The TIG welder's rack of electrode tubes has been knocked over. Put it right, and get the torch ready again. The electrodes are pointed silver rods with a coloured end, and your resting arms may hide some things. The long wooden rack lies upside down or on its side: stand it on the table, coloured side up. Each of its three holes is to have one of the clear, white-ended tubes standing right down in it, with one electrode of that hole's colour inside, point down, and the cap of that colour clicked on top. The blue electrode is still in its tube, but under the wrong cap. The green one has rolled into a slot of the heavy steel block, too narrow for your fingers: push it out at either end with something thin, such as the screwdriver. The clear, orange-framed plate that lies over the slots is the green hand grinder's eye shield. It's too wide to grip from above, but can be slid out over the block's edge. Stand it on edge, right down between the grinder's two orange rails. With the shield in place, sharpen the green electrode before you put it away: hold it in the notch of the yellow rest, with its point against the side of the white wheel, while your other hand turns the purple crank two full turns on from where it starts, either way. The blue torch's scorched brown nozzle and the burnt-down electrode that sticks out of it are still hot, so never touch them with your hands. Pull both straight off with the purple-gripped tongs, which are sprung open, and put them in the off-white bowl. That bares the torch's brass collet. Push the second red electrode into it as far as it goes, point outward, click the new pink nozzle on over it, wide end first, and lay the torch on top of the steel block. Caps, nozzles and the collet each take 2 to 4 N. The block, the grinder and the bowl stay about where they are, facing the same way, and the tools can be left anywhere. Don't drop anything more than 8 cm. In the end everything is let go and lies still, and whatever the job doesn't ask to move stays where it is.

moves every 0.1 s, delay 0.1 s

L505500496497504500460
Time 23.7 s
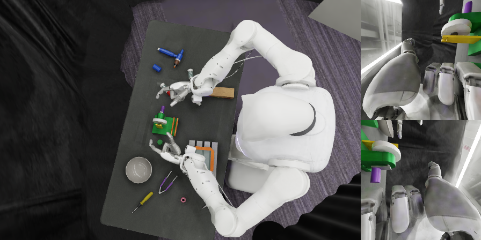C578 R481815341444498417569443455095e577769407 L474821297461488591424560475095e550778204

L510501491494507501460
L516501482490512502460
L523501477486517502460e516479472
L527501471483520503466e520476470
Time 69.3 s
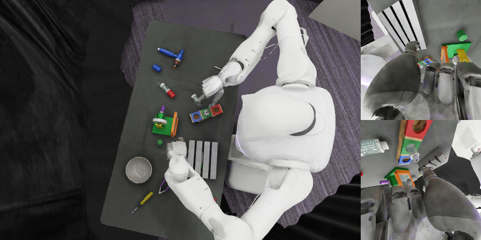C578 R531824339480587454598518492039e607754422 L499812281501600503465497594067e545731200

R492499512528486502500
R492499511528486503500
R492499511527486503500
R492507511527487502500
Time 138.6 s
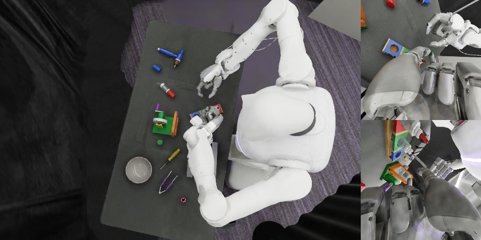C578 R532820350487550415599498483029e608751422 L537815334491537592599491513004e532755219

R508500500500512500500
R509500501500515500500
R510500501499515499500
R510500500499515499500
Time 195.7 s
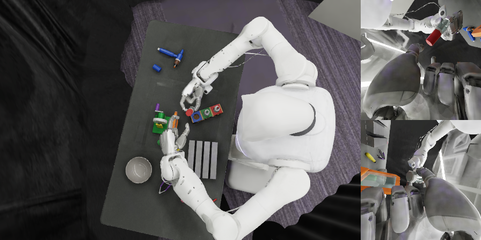C578 R513808329514504401595470512026e591773412 L499789311551526582416493554039e543760202

hold
L503503504
L506505508501499500500
L511508514503499500500
L514510518504499500500
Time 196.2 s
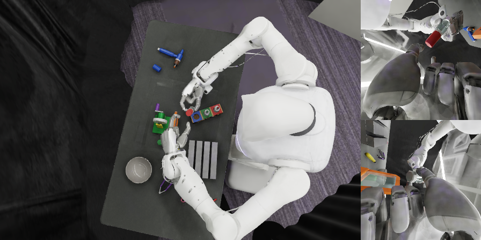C578 R513808329514504401595470512026e591773412 L501790314550525583416492553039e543762203

L513508517e502517505
L511506516e503517504
L508505512
L505503508
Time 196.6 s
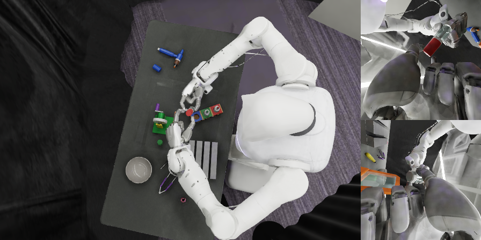C578 R513808329514504401595470513026e591773412 L506793320549523584415491552039e543767205

L502501504
hold
hold
hold
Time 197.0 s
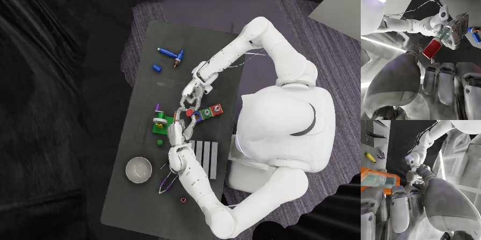C578 R513808329514504401595470513026e591773412 L507794322549523584415490552039e543768206

L500500500500499501492
L500500500500499500492
L500501500500500500484
L500500500500500500484
L501500500500500500486
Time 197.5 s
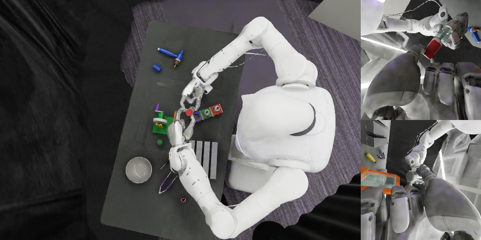C578 R513808329514504401595470512026e591773412 L507794322549523584415490552025e543768206

L500500500500500500492
L500500499500500500492
L500500499500500500492
hold
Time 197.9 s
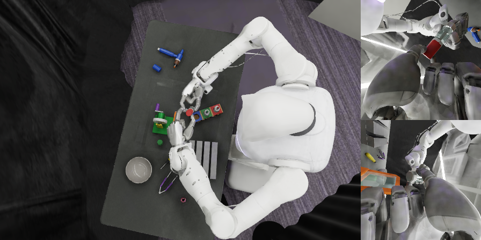C578 R513808329514504401595470512026e591773412 L507794322549523584415490552025e543768206

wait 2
R500501501 L499497499
R500503502 L499495497
R501507504 L498490495
R502509505 L496487493
R502508504e507509497 L496488493e505502494
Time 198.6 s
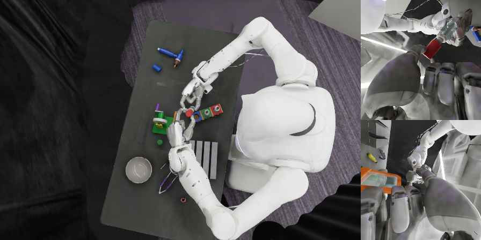C578 R514810330514504401595470513026e592774412 L506791320549523584415490552025e544767204

R502508504e508511497 L497489494e505504495
R501505503 L499495497
hold
hold
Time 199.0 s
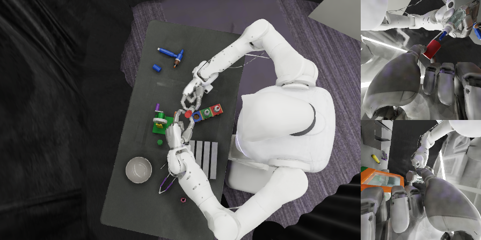C578 R514812332514504401595470513026e593776411 L505787319549523584415490552025e545767202

hold
R495499505 L498497496
R490499510 L495494491
R482497517 L499496493499501501490
R475496523 L505499498497502502490
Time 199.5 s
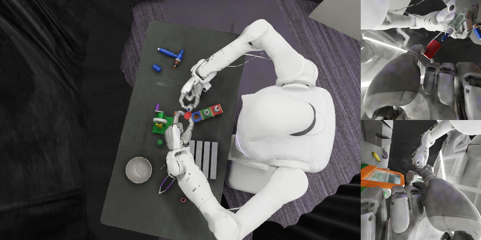C578 R511812335514504401595470513026e592777410 L505786317549524584415490552025e546766202

R473495525e492510491 L515507506495503503490
R474495524e491512489 L522514512493503504490e502506501
R479498520 L530520518490504506490e500506503
R482496516 L537525522488505507490
